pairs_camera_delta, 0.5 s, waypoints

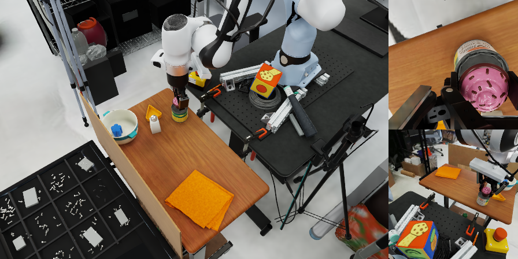R -56 -102 1141, 0 59 81, 33 76 -56, 52. Camera 939, 0 -59 -81

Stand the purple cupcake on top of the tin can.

position x=-2 y=+2 z=-2 rotation rx=+0.0 ry=-0.4 rz=-0.1 grip=-39
